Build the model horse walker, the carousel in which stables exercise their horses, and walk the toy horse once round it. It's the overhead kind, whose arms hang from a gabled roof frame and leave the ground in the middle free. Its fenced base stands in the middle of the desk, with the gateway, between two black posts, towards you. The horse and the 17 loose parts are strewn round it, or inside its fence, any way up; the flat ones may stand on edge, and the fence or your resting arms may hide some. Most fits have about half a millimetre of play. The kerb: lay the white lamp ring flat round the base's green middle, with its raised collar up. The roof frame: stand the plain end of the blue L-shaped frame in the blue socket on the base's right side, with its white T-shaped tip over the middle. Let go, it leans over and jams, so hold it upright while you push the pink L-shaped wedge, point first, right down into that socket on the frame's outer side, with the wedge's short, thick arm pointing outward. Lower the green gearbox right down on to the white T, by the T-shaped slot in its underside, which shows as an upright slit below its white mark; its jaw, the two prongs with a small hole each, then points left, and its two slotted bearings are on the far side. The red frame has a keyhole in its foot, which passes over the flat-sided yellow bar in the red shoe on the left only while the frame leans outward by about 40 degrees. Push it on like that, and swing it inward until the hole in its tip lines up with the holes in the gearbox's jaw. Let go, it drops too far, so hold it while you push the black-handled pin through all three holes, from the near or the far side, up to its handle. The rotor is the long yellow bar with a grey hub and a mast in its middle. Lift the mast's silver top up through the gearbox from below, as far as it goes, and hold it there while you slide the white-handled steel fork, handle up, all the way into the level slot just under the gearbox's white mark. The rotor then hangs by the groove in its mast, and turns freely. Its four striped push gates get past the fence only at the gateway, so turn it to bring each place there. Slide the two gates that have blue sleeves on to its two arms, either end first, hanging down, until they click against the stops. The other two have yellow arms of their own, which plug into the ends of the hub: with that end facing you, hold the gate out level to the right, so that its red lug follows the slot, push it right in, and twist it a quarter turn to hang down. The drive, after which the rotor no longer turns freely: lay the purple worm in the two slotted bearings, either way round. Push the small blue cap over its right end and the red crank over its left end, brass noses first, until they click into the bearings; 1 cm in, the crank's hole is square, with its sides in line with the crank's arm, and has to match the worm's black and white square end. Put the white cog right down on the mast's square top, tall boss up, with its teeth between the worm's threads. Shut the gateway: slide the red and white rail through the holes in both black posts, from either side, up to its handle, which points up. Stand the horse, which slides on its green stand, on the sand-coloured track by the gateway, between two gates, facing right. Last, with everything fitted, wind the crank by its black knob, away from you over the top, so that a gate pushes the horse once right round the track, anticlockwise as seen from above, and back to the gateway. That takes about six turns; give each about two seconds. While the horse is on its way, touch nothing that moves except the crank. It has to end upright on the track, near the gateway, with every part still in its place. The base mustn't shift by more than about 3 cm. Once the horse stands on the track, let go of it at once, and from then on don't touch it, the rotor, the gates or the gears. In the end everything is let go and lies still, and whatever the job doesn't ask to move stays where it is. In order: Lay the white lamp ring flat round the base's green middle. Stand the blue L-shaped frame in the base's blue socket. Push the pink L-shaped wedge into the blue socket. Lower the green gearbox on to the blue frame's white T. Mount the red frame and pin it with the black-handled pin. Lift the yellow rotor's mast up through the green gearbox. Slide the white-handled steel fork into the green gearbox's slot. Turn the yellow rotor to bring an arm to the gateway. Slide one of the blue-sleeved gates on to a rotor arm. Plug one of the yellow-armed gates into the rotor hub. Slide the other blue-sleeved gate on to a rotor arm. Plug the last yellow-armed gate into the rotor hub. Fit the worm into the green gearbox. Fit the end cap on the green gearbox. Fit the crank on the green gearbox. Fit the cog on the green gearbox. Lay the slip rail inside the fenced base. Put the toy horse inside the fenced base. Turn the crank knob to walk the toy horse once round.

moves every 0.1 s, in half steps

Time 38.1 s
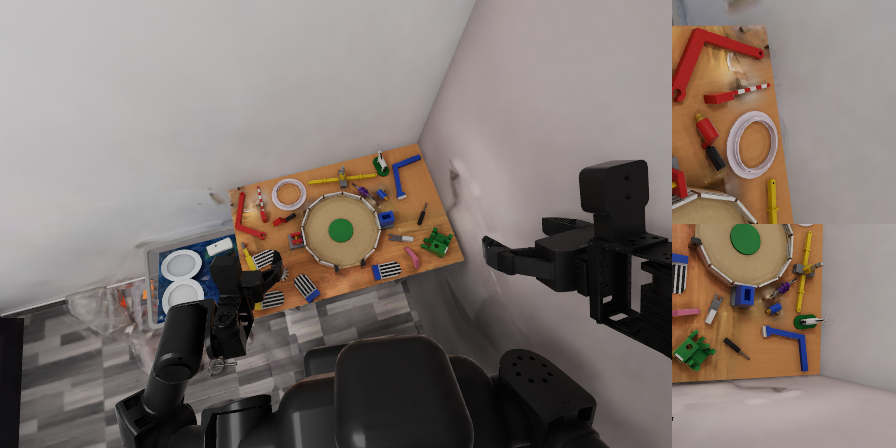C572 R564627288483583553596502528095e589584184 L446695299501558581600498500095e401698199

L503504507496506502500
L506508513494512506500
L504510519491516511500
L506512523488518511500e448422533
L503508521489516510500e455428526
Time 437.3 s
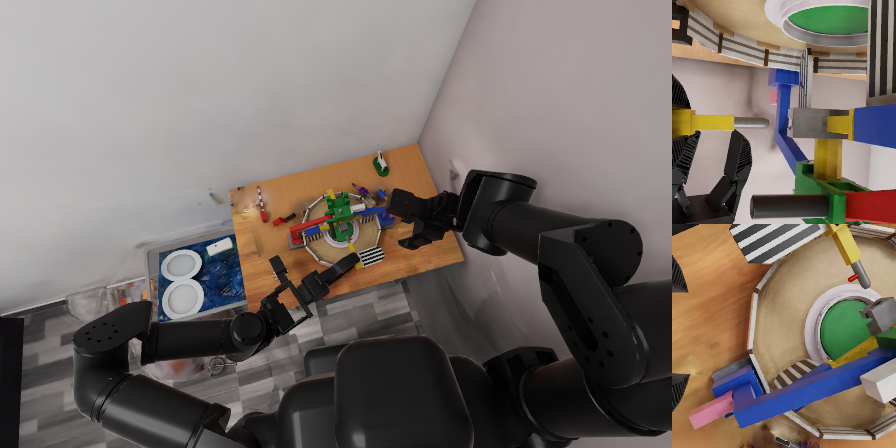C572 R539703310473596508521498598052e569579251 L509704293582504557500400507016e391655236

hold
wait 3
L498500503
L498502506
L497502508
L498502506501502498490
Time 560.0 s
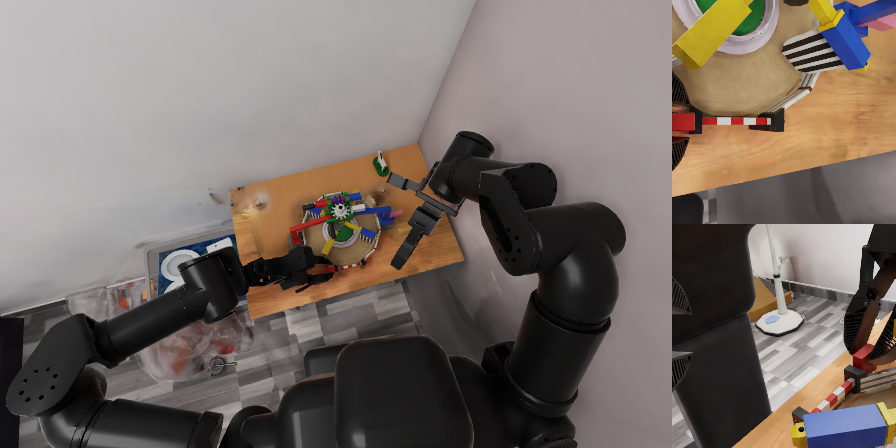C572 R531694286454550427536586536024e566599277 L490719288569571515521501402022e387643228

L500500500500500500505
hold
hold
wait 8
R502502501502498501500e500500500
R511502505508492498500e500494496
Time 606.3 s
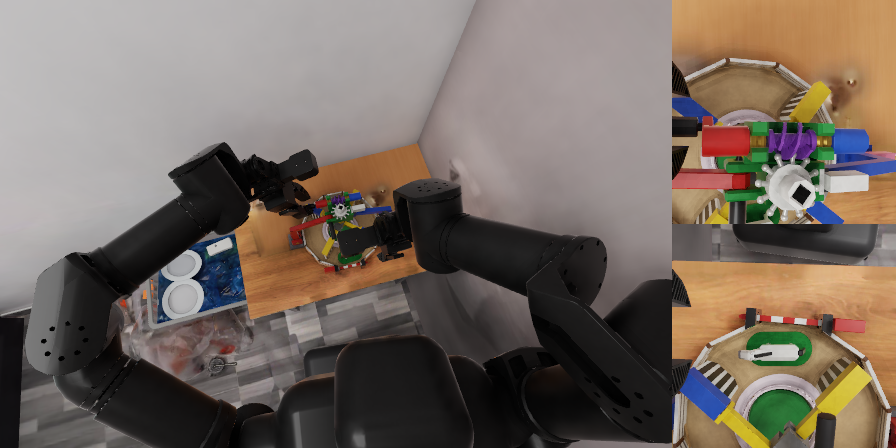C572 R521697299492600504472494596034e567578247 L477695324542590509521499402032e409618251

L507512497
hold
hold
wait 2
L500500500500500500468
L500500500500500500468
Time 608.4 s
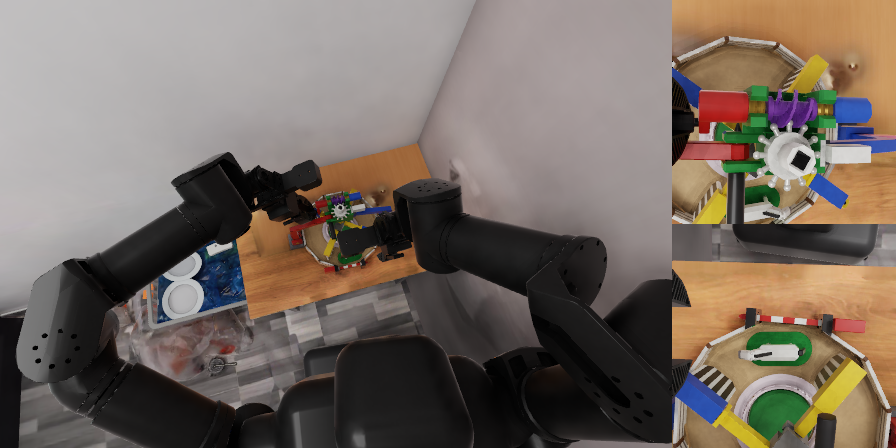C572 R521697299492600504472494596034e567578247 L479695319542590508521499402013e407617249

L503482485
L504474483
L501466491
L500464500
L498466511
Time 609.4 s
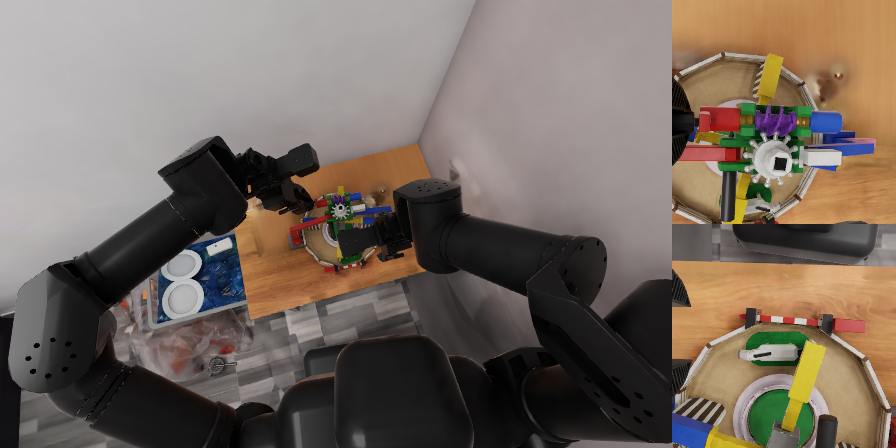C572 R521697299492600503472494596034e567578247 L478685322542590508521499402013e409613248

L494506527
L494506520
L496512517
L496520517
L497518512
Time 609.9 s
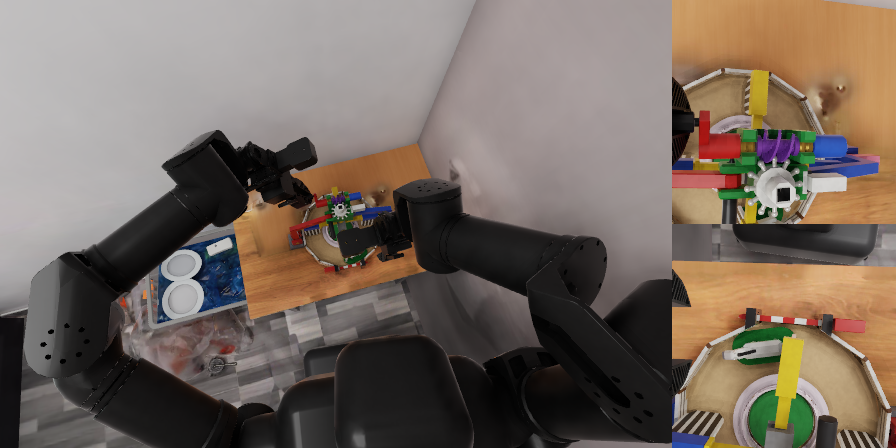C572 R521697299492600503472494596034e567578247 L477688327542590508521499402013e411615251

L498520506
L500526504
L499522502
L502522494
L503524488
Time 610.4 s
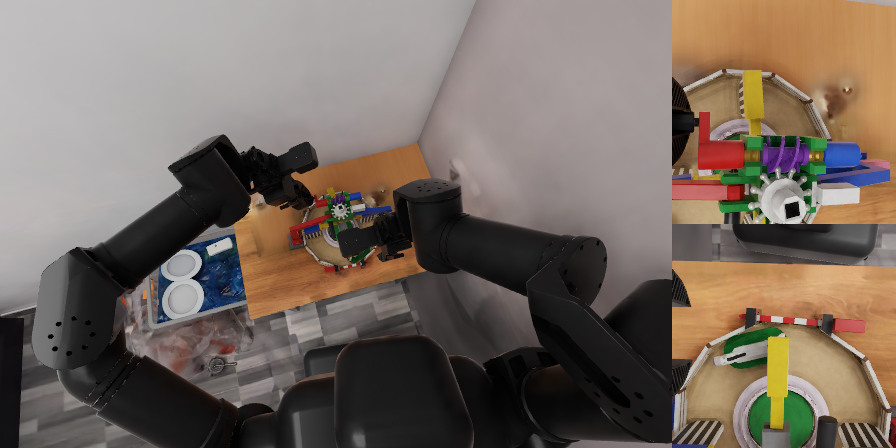C572 R521697299492600503472494596034e567578247 L477693327542590509521500402013e410617252

L501520487
L503514481
L505514474
L504510479
L504502479
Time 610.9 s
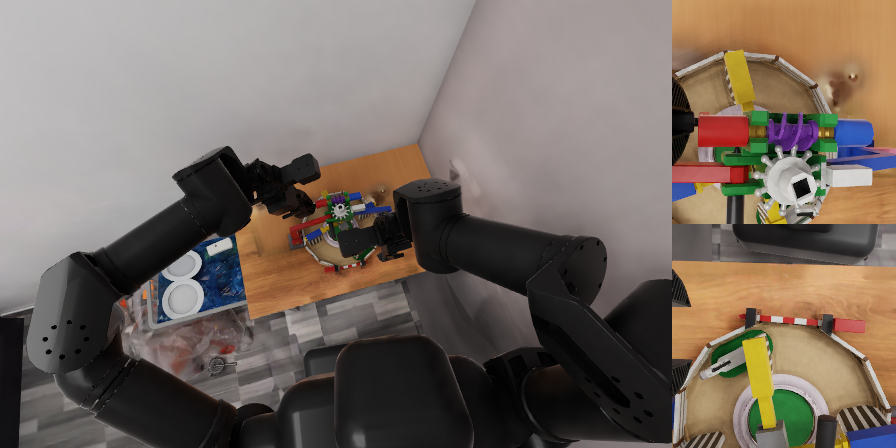C572 R521697299492600503472494596034e567578247 L478696323542590509521499402014e408618251

L505498474
L505496477
L504488479
L504480476
L505472482
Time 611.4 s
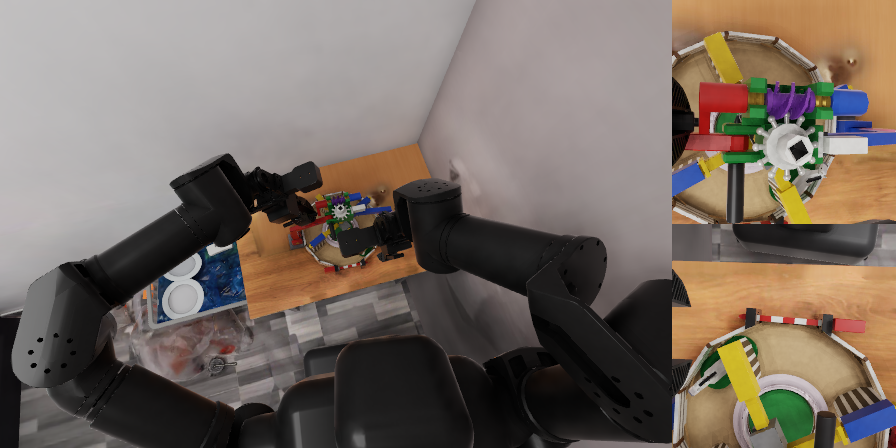C572 R521697299492600503472494596034e567578247 L479694318542591508521499402014e407617248

L502466489
L499464502
L496464509
L494470520
L494476527
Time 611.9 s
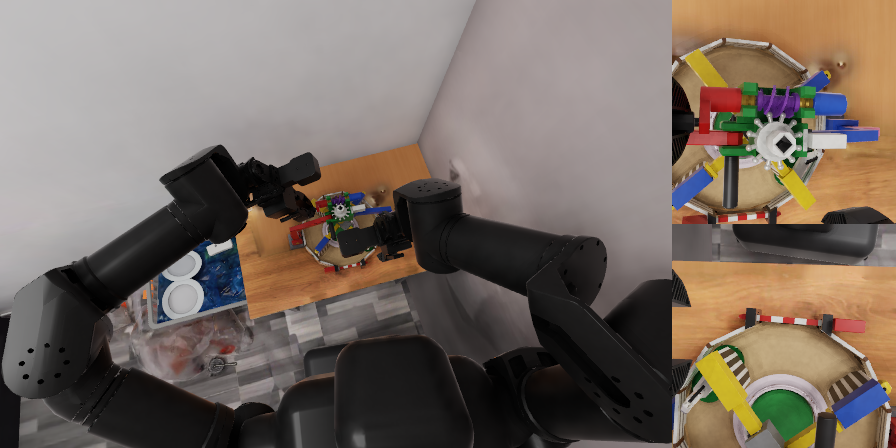C572 R521697299492600503472494596034e567578247 L478686319542590508521499402014e408614247

L494486532
L494494532
L495498523
L494506520
L495512523
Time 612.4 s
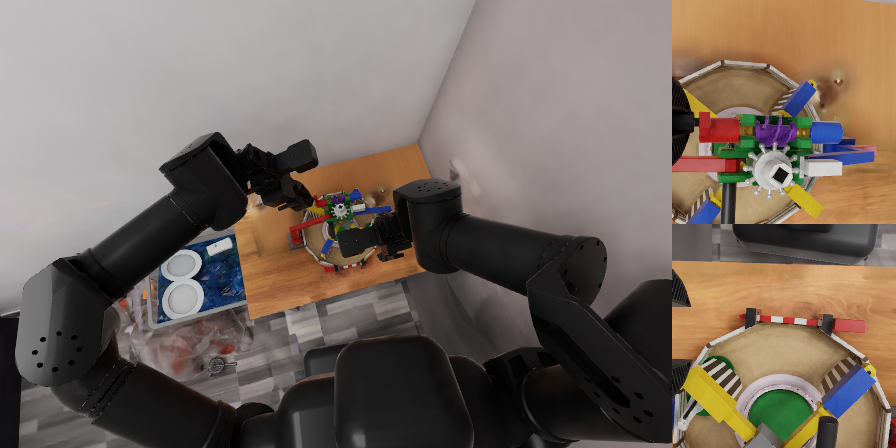C572 R521697299492600503472494596034e567578247 L477686325542590508521499402014e410614250

L495512518
L497518512
L498524511
L499520509
L500522500
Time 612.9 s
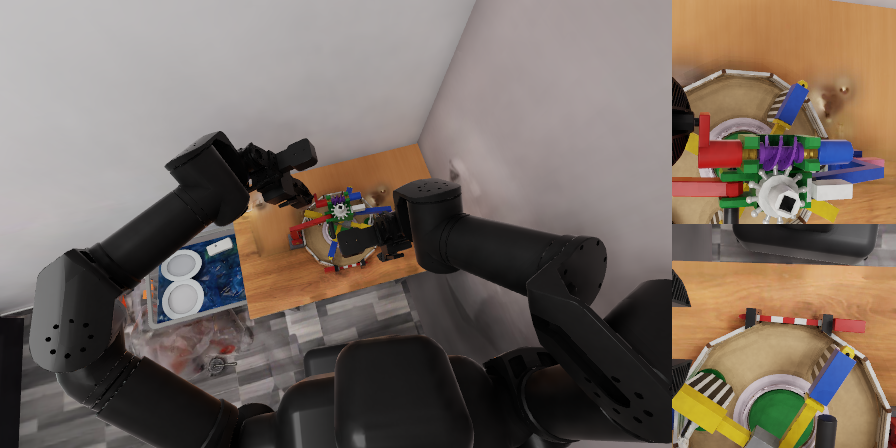C572 R521697299492600503472494596034e567578247 L477690328542590508521499402014e411616252

L502526497
L502522494
L501518487
L504518483
L504516483
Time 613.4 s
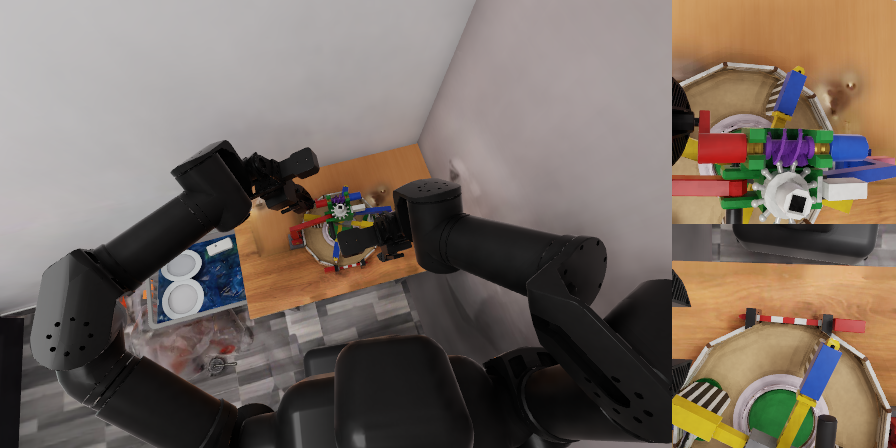C572 R521697299492600503472494596034e567578247 L477695326542590509521500402014e409618252

L504510479
L506508473
L504504476
L505496477
L505490474
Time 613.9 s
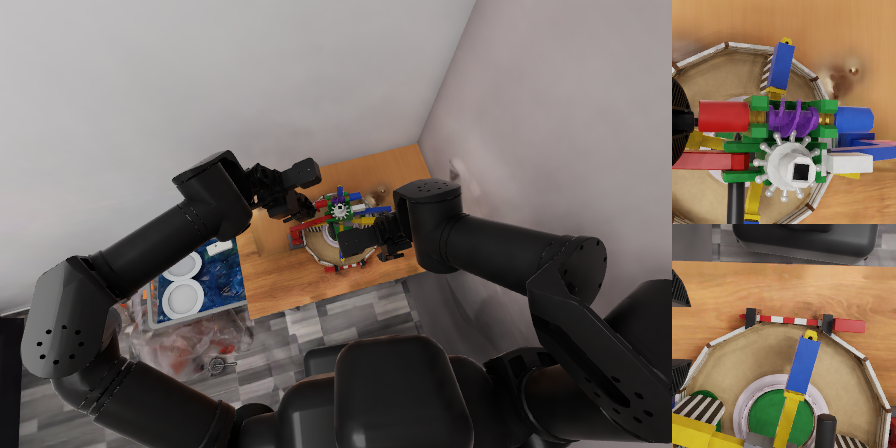C572 R521697299492600503472494596034e567578247 L478696320542590508521499402014e407618249

L504490479
L504484483
L504476483
L501466491
L499462497
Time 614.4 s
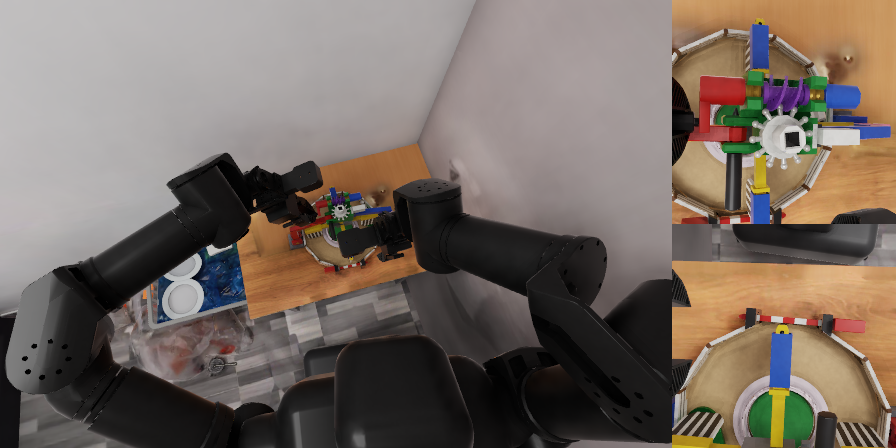C572 R521697299492600503472494596034e567578247 L479691316542591508521499402014e407615247

L498466511
L495468518
L495476526
L494482532
L495490523
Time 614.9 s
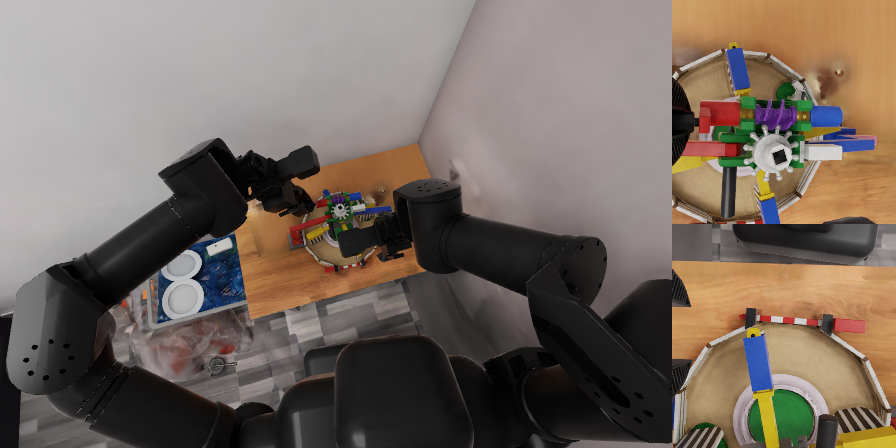C572 R521697299492600503472494596034e567578247 L478685321542591508521499402014e409613248

L496500521
L494506525
L494506520
L495512518
L497518519
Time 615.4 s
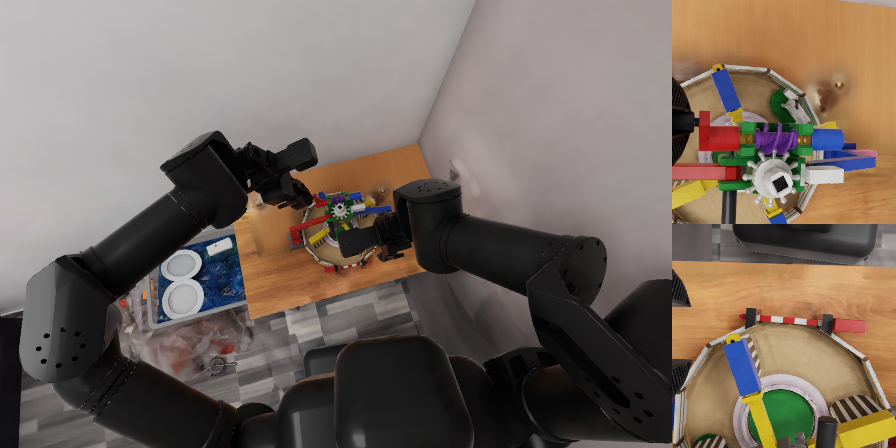C572 R521697299492600503472494596034e567578247 L477687326542590508521499402014e410615250

L497516515
L498520506
L500526504
L499522502
L502520494
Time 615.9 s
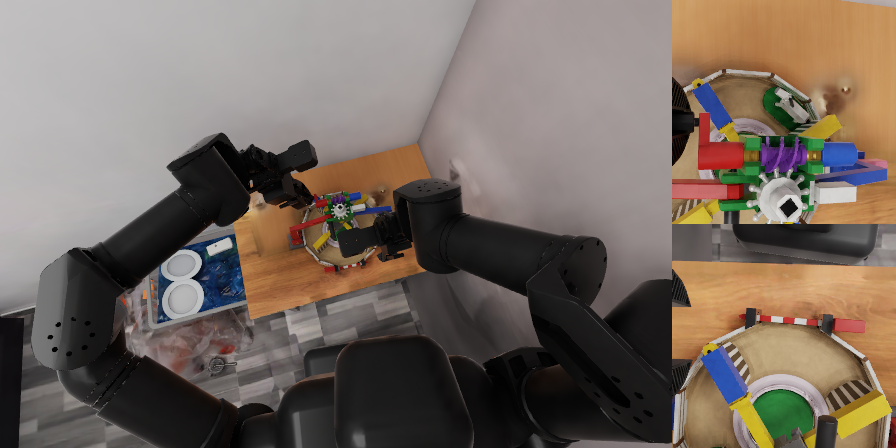C572 R521697299492600503472494596034e567578247 L477692328542590508521499402014e410617252

L502524489
L502520489
L504516483
L503512481
L504512479
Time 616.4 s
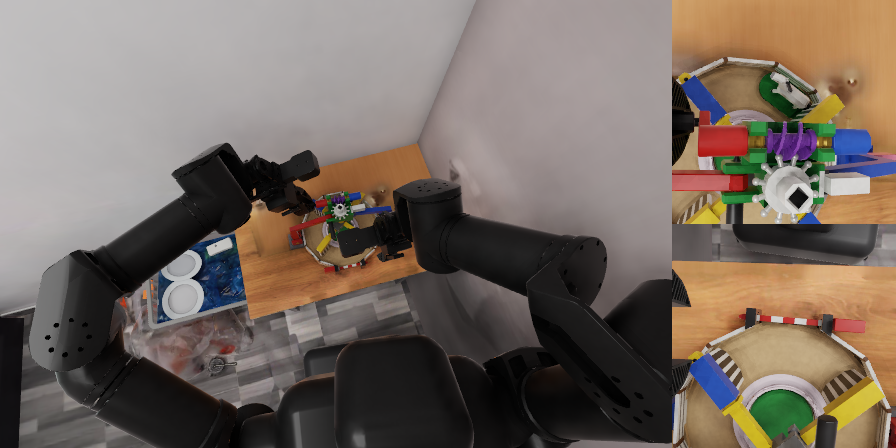C572 R521697299492600503472494596034e567578247 L477696325542590509521500402014e409618251

L504506479
L504500479
L504498479
L504498483
L504490479
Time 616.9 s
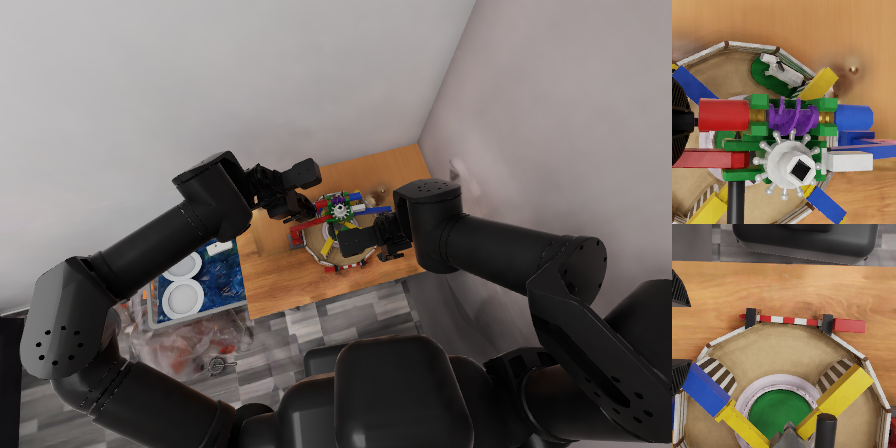C572 R521697299492600503472494596034e567578247 L478696320542590508521499402014e407618249

L505482474
L503472481
L501466491
L499478497
L499490502
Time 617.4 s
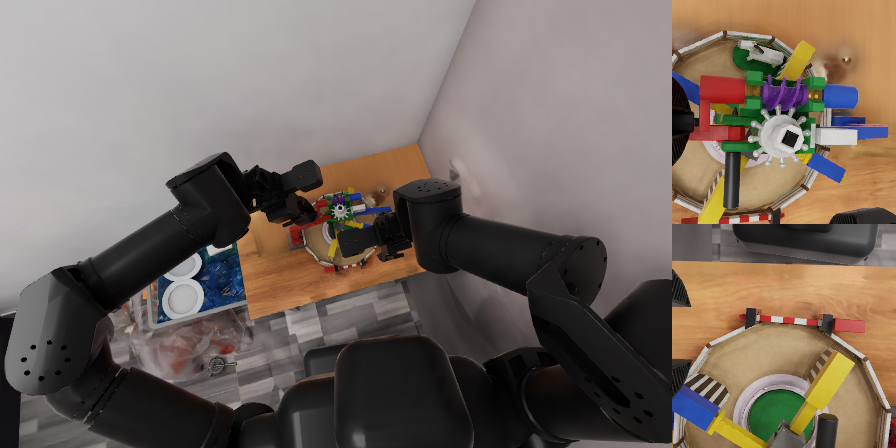C572 R521697299492600503472494596034e567578247 L479691317542591508521499402014e407615247

hold
hold
hold
L500484504
L497472508
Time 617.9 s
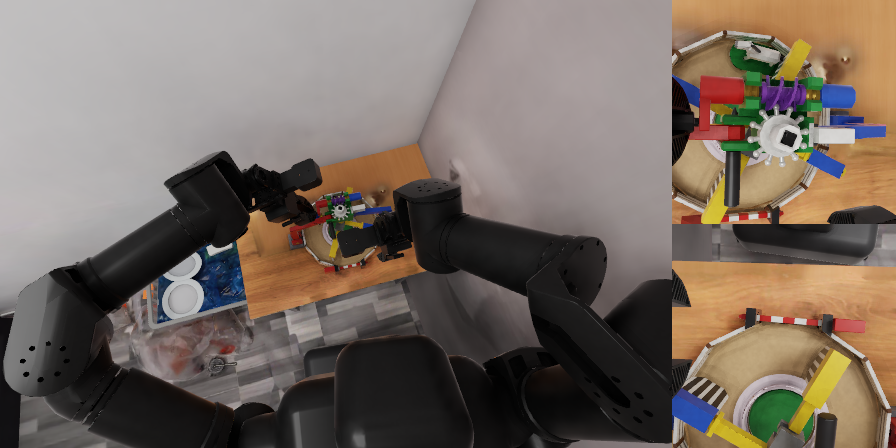C572 R521697299492600503472494596034e567578247 L479690317542590508521498402014e407615247

L495472518
L495476526
L495486530
L494494532
L495500523
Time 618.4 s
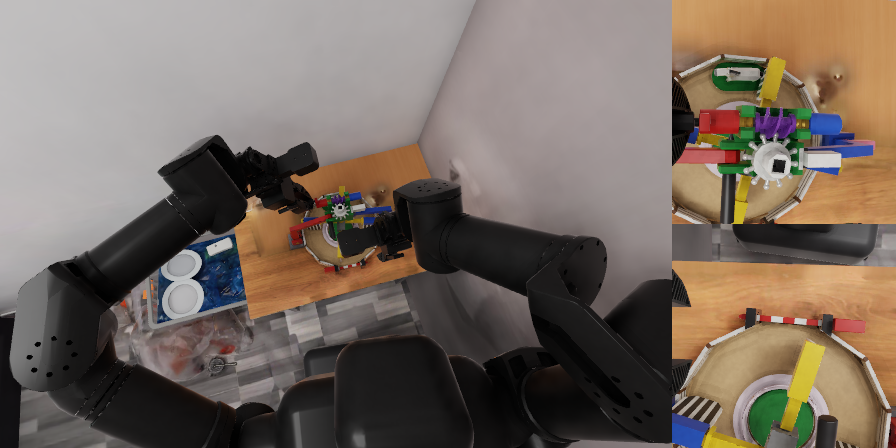C572 R521697299492600503472494596034e567578247 L478685323542590508521499402014e409614249

L496508521
L495512526
L497512519
L499518513
L499524513
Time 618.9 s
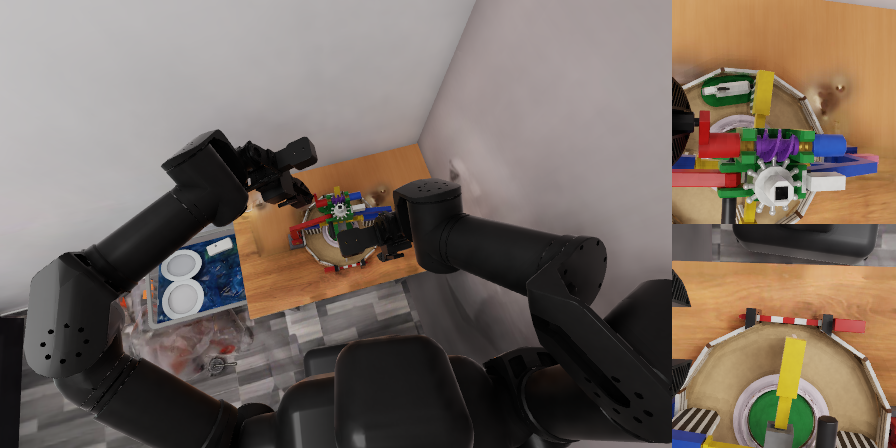C572 R521697299492600503472494596034e567578247 L477688327542590508521499402014e411615251

L498522511
L501524503
L501528498
L502524497
L502520489
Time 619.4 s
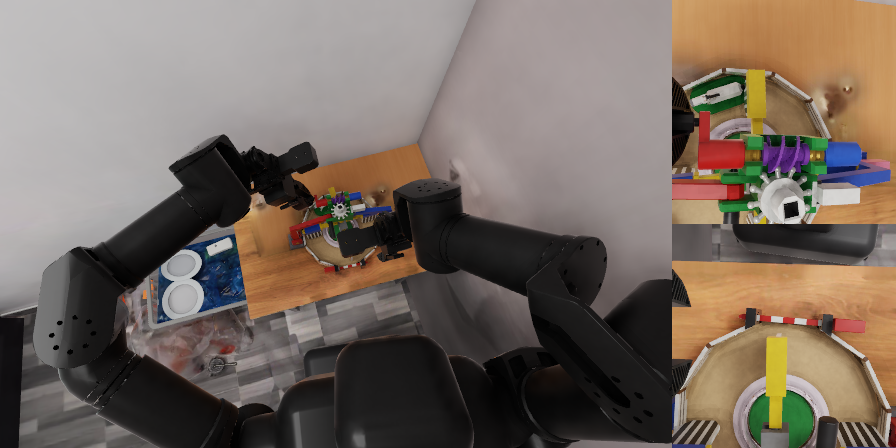C572 R521697299492600503472494596034e567578247 L477693328542590508521499402013e411617252

L504522483
L504520483
L505516477
L507512471
L506508475
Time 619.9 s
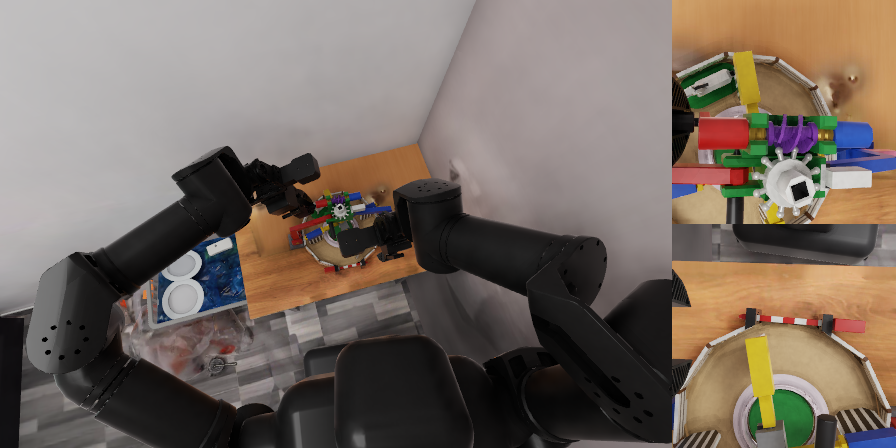C572 R521697299492600503472494596034e567578247 L478696323542590509522499402013e408618251

L505500477
L506494473
L505494477
L504486483
L504476483
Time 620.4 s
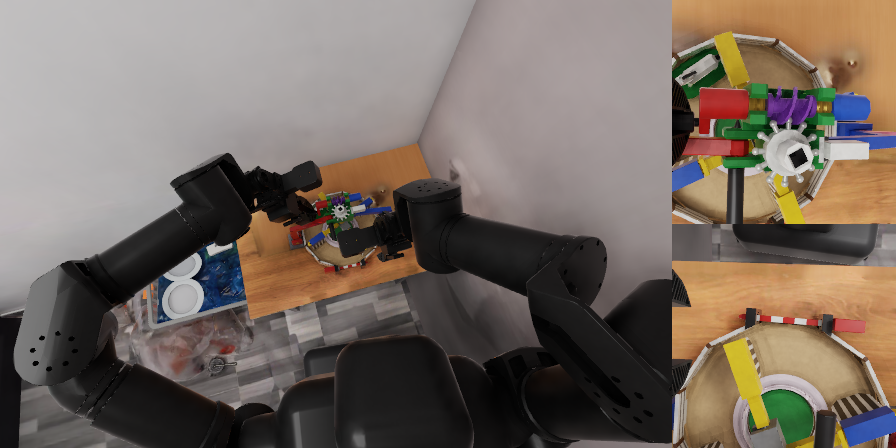C572 R521697299492600503472494596034e567578247 L479695318542590508521499402013e407617248

L502468489
L499466497
L497468508
L495468518
L495478526
